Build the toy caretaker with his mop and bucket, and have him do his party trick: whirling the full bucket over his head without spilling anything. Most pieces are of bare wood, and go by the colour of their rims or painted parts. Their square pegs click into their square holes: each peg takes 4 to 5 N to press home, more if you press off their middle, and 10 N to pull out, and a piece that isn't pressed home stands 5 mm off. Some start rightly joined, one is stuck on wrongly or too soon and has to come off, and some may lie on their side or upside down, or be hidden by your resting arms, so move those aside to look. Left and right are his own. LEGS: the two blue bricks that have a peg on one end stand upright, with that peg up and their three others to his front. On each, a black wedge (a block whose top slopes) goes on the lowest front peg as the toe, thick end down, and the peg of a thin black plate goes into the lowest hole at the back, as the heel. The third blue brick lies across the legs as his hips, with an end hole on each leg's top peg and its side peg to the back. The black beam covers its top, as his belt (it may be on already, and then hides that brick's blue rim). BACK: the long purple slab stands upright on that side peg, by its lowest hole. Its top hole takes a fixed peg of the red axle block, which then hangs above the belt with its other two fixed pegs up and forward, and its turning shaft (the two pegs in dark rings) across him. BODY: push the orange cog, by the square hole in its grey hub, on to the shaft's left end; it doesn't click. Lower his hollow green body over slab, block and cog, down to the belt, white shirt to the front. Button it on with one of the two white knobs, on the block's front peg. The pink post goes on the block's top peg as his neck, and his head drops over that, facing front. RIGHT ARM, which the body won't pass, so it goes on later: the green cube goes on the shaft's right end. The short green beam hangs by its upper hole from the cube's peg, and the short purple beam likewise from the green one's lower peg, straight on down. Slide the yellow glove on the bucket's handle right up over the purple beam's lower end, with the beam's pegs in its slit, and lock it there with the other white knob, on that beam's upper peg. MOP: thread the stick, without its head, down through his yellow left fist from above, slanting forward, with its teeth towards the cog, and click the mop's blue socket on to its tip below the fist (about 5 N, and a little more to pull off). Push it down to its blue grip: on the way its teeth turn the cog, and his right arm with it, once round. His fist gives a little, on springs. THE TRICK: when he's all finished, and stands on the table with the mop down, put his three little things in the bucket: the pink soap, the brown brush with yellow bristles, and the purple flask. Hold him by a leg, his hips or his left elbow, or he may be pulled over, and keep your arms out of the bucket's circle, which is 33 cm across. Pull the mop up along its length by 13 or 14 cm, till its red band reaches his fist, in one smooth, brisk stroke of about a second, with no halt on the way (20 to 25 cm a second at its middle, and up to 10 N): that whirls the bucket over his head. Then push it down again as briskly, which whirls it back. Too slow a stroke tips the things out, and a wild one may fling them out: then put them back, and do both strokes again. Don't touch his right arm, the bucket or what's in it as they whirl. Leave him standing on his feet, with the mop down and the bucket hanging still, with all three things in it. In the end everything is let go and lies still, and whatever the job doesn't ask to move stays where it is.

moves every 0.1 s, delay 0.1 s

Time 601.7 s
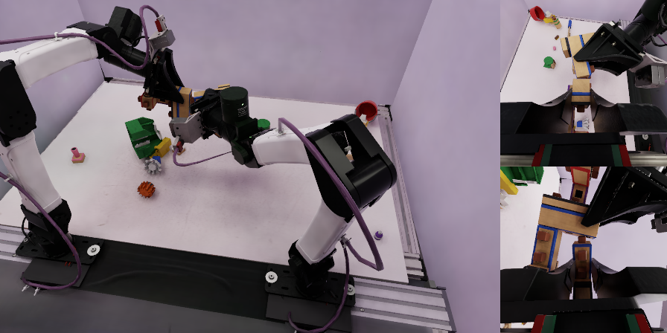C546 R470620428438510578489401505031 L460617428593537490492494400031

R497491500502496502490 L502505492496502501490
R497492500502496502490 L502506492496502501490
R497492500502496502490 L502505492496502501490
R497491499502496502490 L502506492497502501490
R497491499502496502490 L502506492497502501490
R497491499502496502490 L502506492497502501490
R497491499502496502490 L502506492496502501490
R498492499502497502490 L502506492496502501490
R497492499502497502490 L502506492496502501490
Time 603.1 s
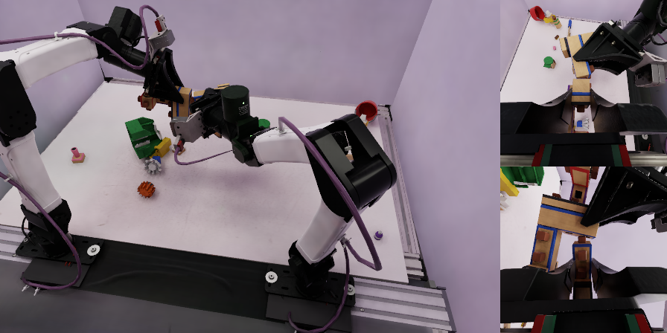C546 R470620428437510577489401505031 L460618428593537490492494400031

R492489498503495502490 L504505492497503500490
R492489498503495502490 L504505492497503500490
R493486500504496502490 L504505491496503500490
R495484501504496502490 L504506490496503501490
R495482502505497502490 L504506490496503501490
R496481502505497503490 L504507489495503501490
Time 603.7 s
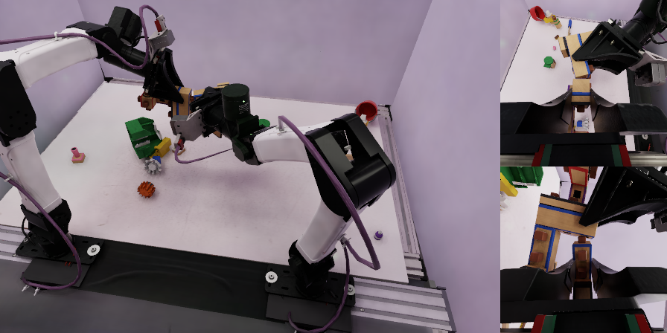C546 R470619429436510576490401505031 L460618428593537490492493401031

R497482502505498503490 L504507489495503501490
R498482502505498503490 L504507489495503501490
R498482501505498503490 L504508489495503501490
R498482501505498503490 L503508490495502501490
R498482500505499503490 L503508490496502501490
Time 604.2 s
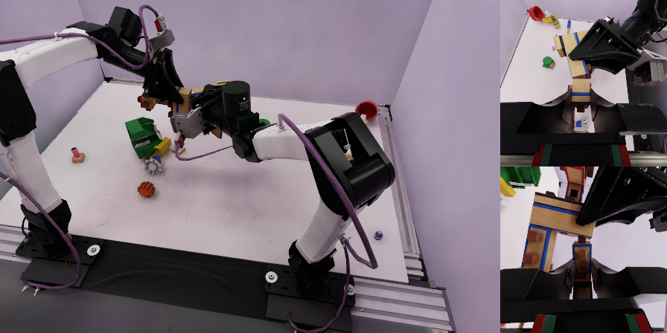C546 R470618430435510576490401505031 L460617428593536490492493401031

R499482500505499503490 L503508490496502501490
R499483500506499503490 L503508490496503501490
R499483500506499503490 L503508490496503501490
R498482500506499503490 L503508490496503501490
R499483500506499503490 L503508490495502501490
R498485498505504507490 L503508490495502501490
R498487497505510512490 L503508490495503501490
R497490495504514516490 L504508491496503501490
R497493493503516518490 L504507490496503501490
R497496490503516519490 L506507489497503501490
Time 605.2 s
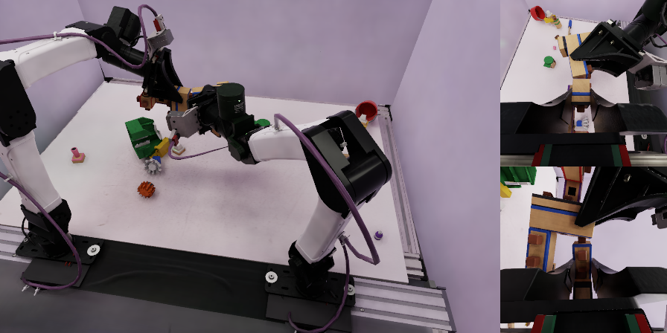C546 R469619430443507582497400506031 L459617429593536491493493400031

R497499488503515520490 L507506489497503501490
R495499489503510516490 L508505490498504500490
R493500489503504511490 L509504491499504500490
R488499488503497506490 L510502490500505499490
R483498486503493504490 L512501490500505498490
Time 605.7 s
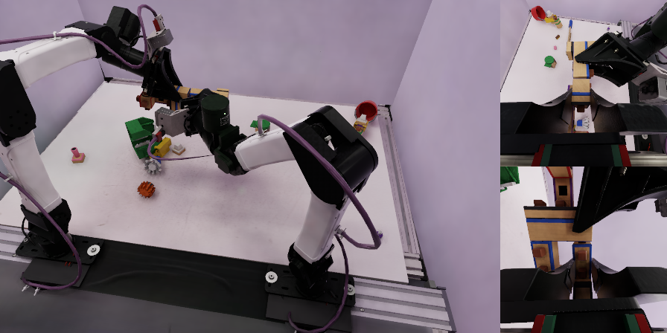C546 R468620429455500589510401506031 L459617429593536491493494400031

R481499485503491503490 L512501490500505498490
R478498484503490503490 L513501489500506498490
R475497483503488503490 L514501489500506498490
R473496482503487503490 L515501488500506497490
R470495481504486503490 L516501487500507497490
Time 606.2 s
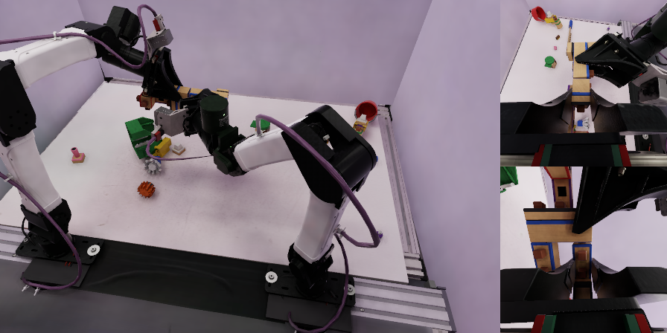C546 R468619429455500589511401505031 L459617429593536491493494400031

R468494480504485503490 L516500487500507497490
R466494479504484503490 L517500486500508497490
R466494479504483502490 L517501486500508497490
R466494479504483502490 L517501486500507497490
R466494479504483502490 L517500486500507497490
R466494479504483502490 L517501486500507497490
R466494479504483502490 L517501486500508497490
R466494479504483502490 L517501486500508497490
R466494479504483502490 L517501486500507497490
R466494479504483502490 L517501486500507497490
R475495484503488502490 L512500490500506498490
R483496489502492501490 L508500493500504498490
R491498493501495501490 L504500496500502499490
R496499496500498500490 L501500498500501500490
R499499498500499500490 L500500499
R503500499500501500490 L498500500500500500490
R507501500499503499490 L497500500500499501490
R509502501499504499490 L496501501
R512503502499505499490 L495501501
R515504503499507499490 L494501502499498502490
R517505504499508499490 L494502502499498502490
R520505505498509498490 L494502501499498502490
R520505504498509498490 L494502501499498502490
R519505504498509498490 L494502501499498502490
R518505503498509498490 L494502501499498502490
R518505503498509498490 L494502501499498502490
R518505504498509499490 L495502501499498502490
R518505504499508499490 L496501500
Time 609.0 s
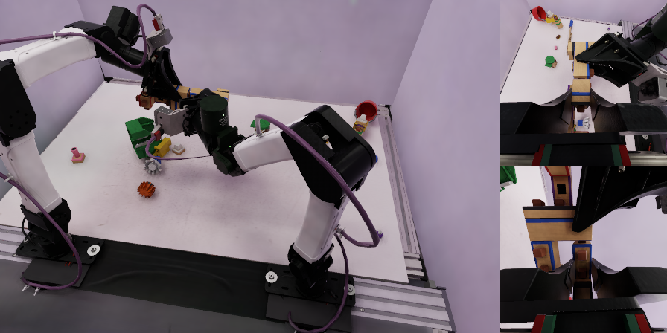C546 R468620429456500590511401506031 L458617429593536491493493400031

R518504504499508499490 L498501500
R517504504499508499490 L498501500
R517504503499508499490 L498501500
R517504503499508499490 L498501500
R517504503499508499490 L498501500
R518504504499508499490 L498501500
R518504504499508499490 L498501500
R516504503499507499490 L498500500
R516504503499507499490 L498501500
R516504503499507499490
R515504503499507499490
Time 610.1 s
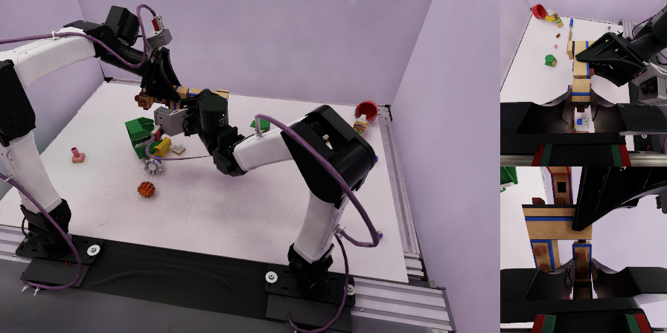C546 R468620429456500590511401506031 L458617429593537492494494400031

R515504502499507499490
R514503502499507499490
R513503502499506499490
R511503501499505499490
R506502500 L501498502
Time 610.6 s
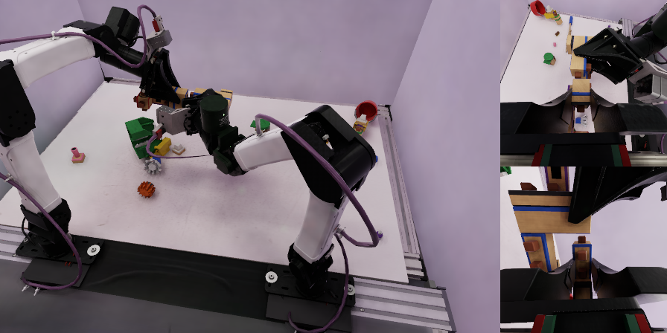C546 R471620430461500592512401505031 L457618428592538492495491401031

R503502499 L501498503
R502502499 L501498503
R502503498 L502497503
R502503498 L501497503
R501501499 L500499501501500500490
R500500499500500500490 L499500500500500500490
R506499496500501498490 L505500497500502499490
R511498494501502497490 L510500496501503498490
